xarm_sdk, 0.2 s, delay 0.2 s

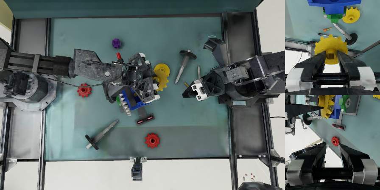R -67 -172 256, -16 63 -76, 37 -68 -63, 29. L -14 -66 225, 13 -53 -84, 95 30 -4, 23. Camera -161 -10 797, 16 -2 -99, -2 -100 2
right.set_servo_cartesian([-66.5, -172.1, 255.7, -140.4, -7.3, 22.8])
right.set_gripper_position(399)
left.set_servo_cartesian([-14.0, -66.0, 225.3, -177.0, 33.0, 109.2])
left.set_gripper_position(326)

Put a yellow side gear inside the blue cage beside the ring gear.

right.set_servo_cartesian([-73.8, -165.2, 252.0, -137.7, -4.1, 16.4])
right.set_gripper_position(397)
left.set_servo_cartesian([-58.6, -78.9, 228.8, -178.2, 41.5, 103.8])
left.set_gripper_position(180)
